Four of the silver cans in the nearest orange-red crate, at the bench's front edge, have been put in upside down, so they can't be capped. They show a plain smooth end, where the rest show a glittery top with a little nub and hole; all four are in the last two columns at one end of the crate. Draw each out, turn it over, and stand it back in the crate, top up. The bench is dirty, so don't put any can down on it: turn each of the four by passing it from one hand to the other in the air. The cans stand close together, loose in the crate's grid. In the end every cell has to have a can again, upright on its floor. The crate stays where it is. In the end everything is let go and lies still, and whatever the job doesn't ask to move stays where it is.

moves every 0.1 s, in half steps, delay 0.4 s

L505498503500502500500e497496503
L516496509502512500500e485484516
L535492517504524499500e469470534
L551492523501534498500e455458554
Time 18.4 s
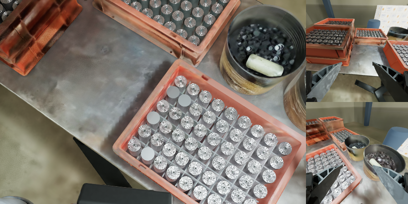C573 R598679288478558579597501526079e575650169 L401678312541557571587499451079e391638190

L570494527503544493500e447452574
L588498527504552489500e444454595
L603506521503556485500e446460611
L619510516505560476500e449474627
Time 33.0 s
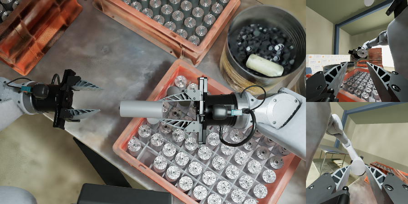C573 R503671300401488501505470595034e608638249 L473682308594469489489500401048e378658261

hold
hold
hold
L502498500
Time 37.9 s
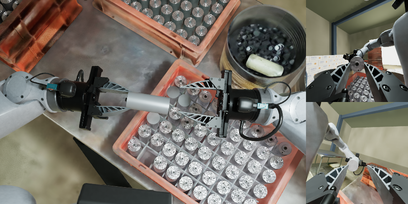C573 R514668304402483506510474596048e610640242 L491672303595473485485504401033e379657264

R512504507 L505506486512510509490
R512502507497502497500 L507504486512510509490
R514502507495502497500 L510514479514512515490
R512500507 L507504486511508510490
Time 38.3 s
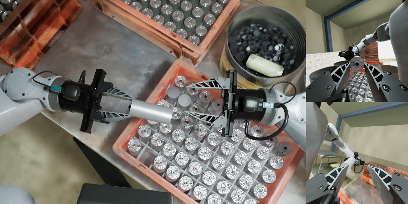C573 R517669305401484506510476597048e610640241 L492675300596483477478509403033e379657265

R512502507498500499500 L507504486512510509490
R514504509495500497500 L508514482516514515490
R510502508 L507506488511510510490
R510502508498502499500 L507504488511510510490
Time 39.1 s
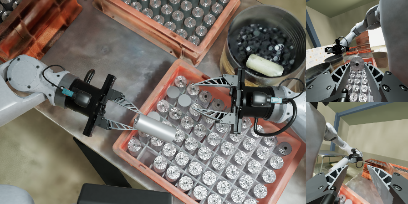C573 R522670307401487508510481598048e610639240 L495680294592505462462520410033e380656268

R511504512495500497500 L507510486518516516490
R508502508495502497500 L507510488519516518490
R506504507495502495500 L507512488519516518490
R505502505495500497500 L507512488518516516490
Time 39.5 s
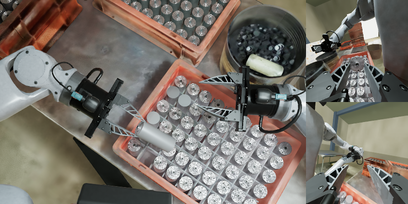C573 R525671308401490509510484598048e610639240 L496684291586522454449524417033e382656272

R505500505495500497500 L506512488518516516490
R503500505 L504506491511510510490
R503500505498502499500 L504504493510510508490
R503502505497502497500 L502512491511512514490
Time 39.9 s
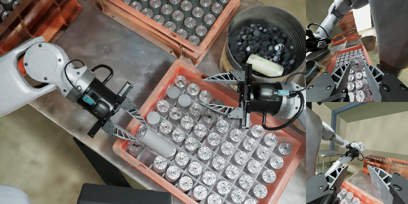C573 R526672310401493509510488599048e610639240 L497687288576540449437526427033e384656276

R503500503 L504508493511510510490
R503500503498500499500 L503506493511510510490
R503500503496500499500 L501510494513512513490
R503500505 L504506493513512511490e516482525
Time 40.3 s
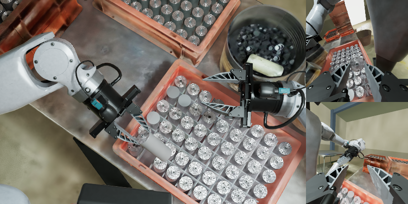C573 R527672310401494510510490599048e610639240 L497690287568551448429526434033e387656281

R503500505495500497500 L503504495513512513490e519476530
R503502505495500495500 L500506498516514517490
R505500505495500497500 L501506496519516518490
R506500507495502497500 L503506495517516519490
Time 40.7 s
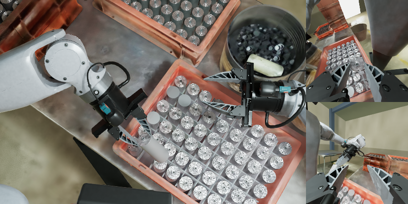C573 R527672311401496510511493599048e610639239 L497692286559561448423525442033e391655285

R506502507495502497500 L503504495517518519490
R505502505495502497500 L501504498519518518490e534454539
R503500505 L502504500518516516490e533442537
R503500505497500497500 L498506500519516518490
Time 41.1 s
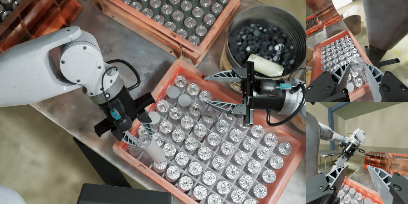C573 R528673311401498510510496599048e610639239 L497693286546574451415521452033e395651291

R503500503 L500506500519516520490
L501506498517516519490
L501506498516516517490e545440526
L500508498516514517490e544428523
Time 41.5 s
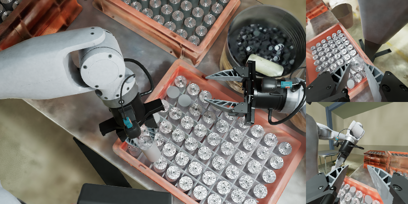C573 R529673312401500511511499599048e610638239 L497695286530585456408514464033e402644299

L497506505519514518490
L500504502511510510490
L502502500503504503490
L499502502503502503490e510456500
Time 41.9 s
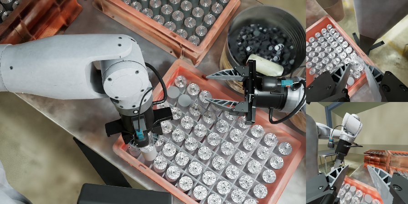C573 R529673312401501511511500599048e610638239 L497696285514592464403505476033e411636304

L498500500e510456498
L497498505
hold
hold
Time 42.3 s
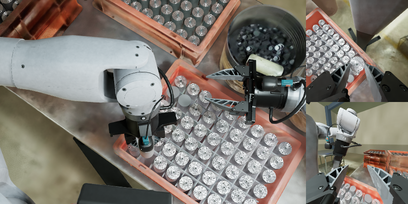C573 R529673313401501511511500599048e610638239 L497697285507595469402501481033e416630306

hold
L501506498
L503510495
L501514494498500500490
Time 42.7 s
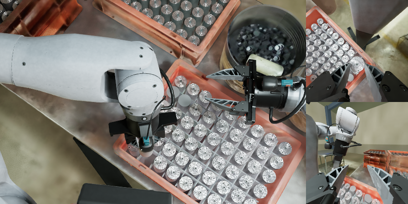C573 R529673313401501511511500599048e610638239 L496697286505595471402500482033e417625306

L501514496e506476499
L500516498e508470498
L497518505
L499520502
L500520500
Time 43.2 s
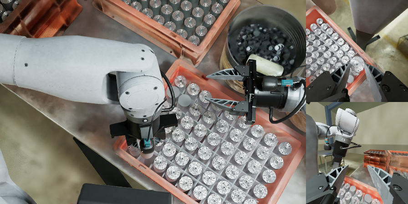C573 R529673313401501511511500599048e610638239 L497699285506595470402500482033e417625306

L500520500e506492501
L500522500e506490501
L497520503
L499516502
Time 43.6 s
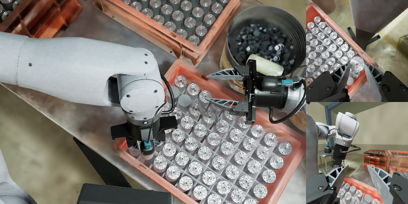C573 R529673313401501511511500599048e610638239 L497702285505595470402500482033e419622306

L500516502
L500520502
L500522500
L500520498
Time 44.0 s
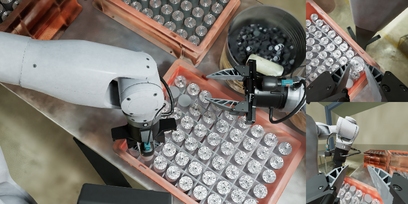C573 R529673313401501511511500599048e610638239 L497706285505595470402500482033e420622307

L500520500
L500522502
L500522500
L500516500
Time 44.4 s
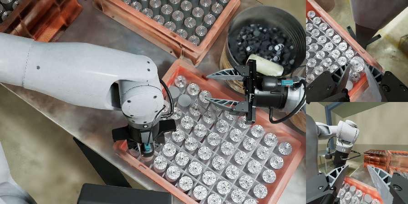C573 R529673313401501511511500599048e610638239 L497710285505595470402500482033e420624307

L500516500
L502520501
L500522500
L500522500
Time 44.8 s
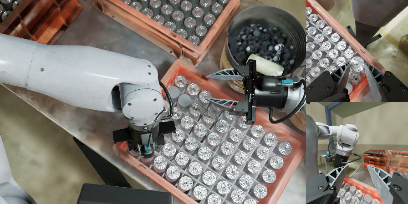C573 R529673313401501511511500599048e610638239 L497714285505595470402500482033e421626308

L500520500
L500520500
L500520500
L500518500
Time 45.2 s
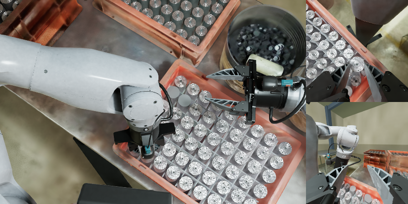C573 R529673313401501511511500599048e610638239 L497718285505595470402500482033e422627308

L500516500
L500516500
L500514500
L500514500
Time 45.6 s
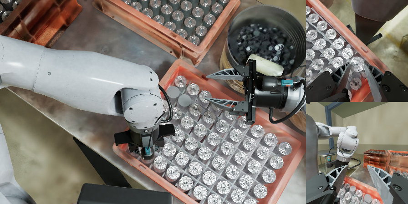C573 R529673313401501511511500599048e610638239 L497721285505595470402500482033e423629308

L500512500
L500510500
L500510502
L500510502
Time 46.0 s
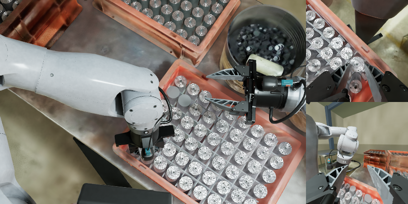C573 R529673313401501511511500599048e610638239 L497724285505595470402500482033e423631309

L500510500
L502510500
L500510500
L500510500
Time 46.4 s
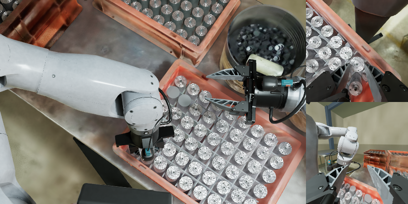C573 R529673313401501511511500599048e610638239 L497726285505595470402500482033e424632309

L500508500
L500508502
L500510502
L500510500
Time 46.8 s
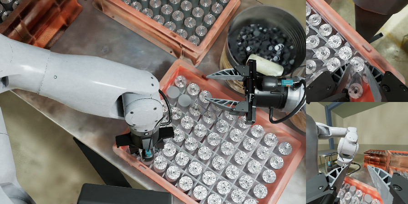C573 R529673313401501511511500599048e610638239 L497728285505595470402500482033e424633309

L500506500
hold
hold
hold
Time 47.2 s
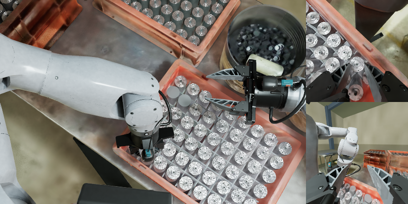C573 R529673313401501511511500599048e610638239 L497729285505595470402500482033e424633309

hold
L500500500500500500514
L500500500500500500508
L500500500500500500505
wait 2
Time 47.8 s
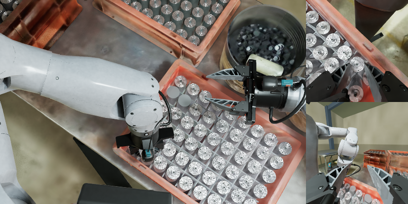C573 R529673313401501511511500599048e610638239 L497730285505595470402500482034e424634309

hold
hold
L500490500
L500478500
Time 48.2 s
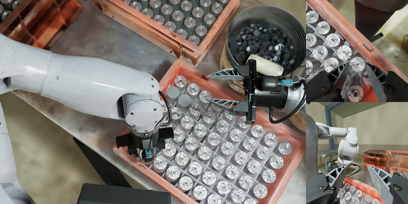C573 R529673313401501511511500599048e610638239 L497730285505595470402500482041e424633309

L504468507
L504464516
L506474525504500499500
L508486533508498500500
L505494521506498501500
L505494519511498504500
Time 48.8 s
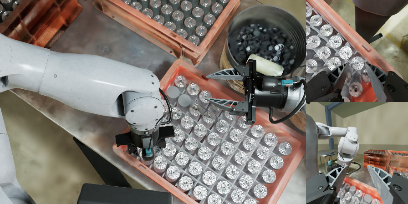C573 R529673313401501511511500599048e610638239 L497726285505595469402499482041e424632309

L503494524517496504500
L506494525520496506500
L505496521520496506500
L505498519520496506500
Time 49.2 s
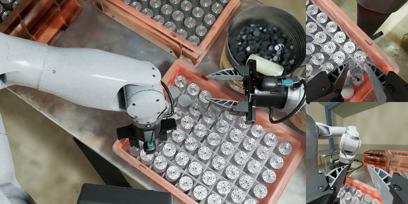C573 R529673313401501511511500599048e610638239 L498723290505596474402500481041e424629309

L502498518520496506500
L504498518520496506500
L504498518520496506500
L502498518520496506500
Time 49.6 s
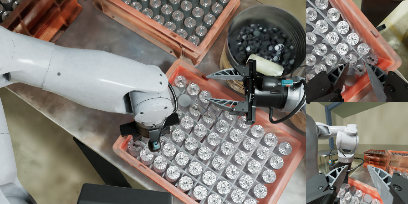C573 R529673313401501511511500599048e610638239 L499722295502599487403499477041e428626309

L502498518520496506500
L502498510511498504500
L502500508509498502500
L501500514513496503500
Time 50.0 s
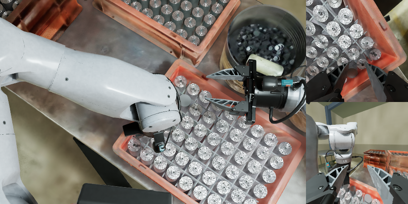C573 R529673313401501511511500599048e610638239 L500722300498600502404499473041e433624310

L502498510513498503500
L502498508514498505500
L500500510515496505500
L500500510515496505500
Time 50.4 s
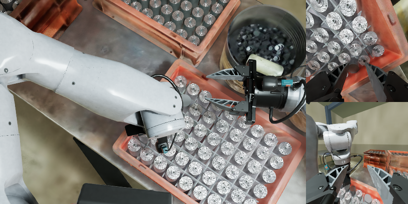C573 R529673313401501511511500599048e610638239 L500722302496599510405499470041e436622310

L500500508515498505500
L499500506511498504500
L499500504505500503500
L499500506
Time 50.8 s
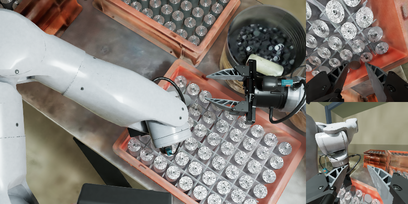C573 R529673313401501511511500599048e610638239 L501722305492597521406500467041e442621310

L500500510
L500500510
L500500510
L500500510502498501500
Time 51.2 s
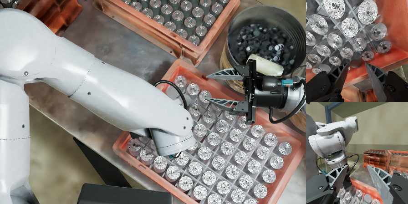C573 R529673313401501511511500599048e610638239 L501722306490596527406500466041e445620310

L500500510
L500500508
L500500508
L499500506
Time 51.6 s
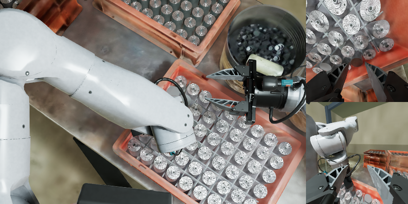C573 R529673313401501511511500599048e610638239 L501722308490596527406500466041e445620310

L499500504
L499502502
hold
hold
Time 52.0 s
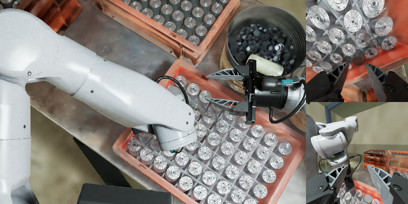C573 R529673313401501511511500599048e610638239 L501722309490595528406500465041e446620310

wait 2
L497504503
L495508505
L495510505
L497506505
L499506502
L499506502
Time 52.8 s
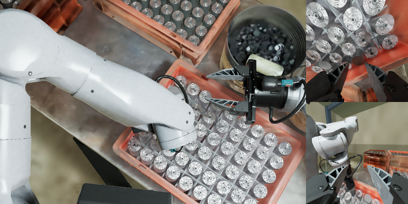C573 R529673313401501511511500599048e610638239 L501723310489595528406500465041e446620310

L498508500
L500508500
L500508500
L500508502
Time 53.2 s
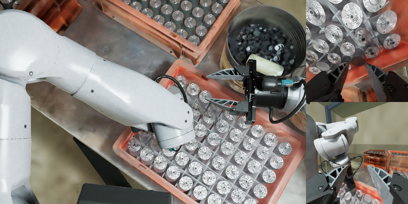C573 R529673313401501511511500599048e610638239 L501724310489595528406500465041e446621310

L500508502
L500508500
L500508500
L500508500
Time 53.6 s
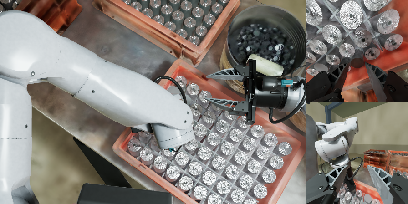C573 R529673313401501511511500599048e610638239 L500726310489595528406500465041e446622310

L500508500
L500508500
L500504500
hold
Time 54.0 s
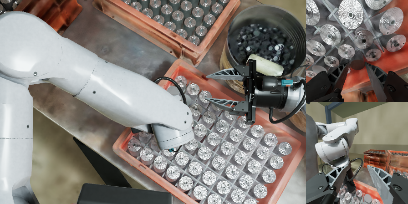C573 R529673313401501511511500599048e610638239 L501728311489595528406500465041e446623310

hold
hold
L500500502502500500479
L500500500502500500479
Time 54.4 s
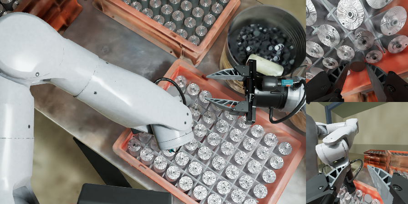C573 R529673313401501511511500599048e610638239 L500729310489595528406499465041e447624310

L500500500500500500488
L500500498500502500488
L500500498500502500488
L500486498
L500470498
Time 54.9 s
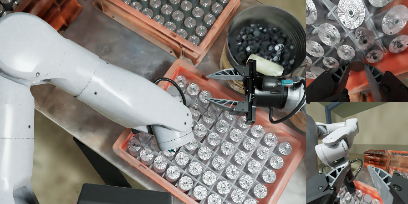C573 R529673313401501511511500599048e610638239 L501729311489595529406500465033e447624310

L500432500
L502404501
L505386505
L503382505
L503400505498496490490
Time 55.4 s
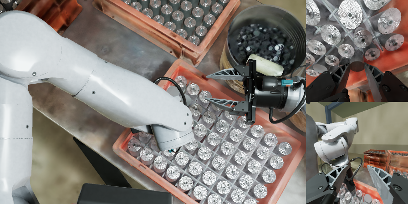C573 R529673313401501511511500599048e610638239 L500725310489595529406499466033e446621310

L505420503492494485490
L500454502485490479490e433488487
L502476501481486472490e426510491
L499490502479484470490
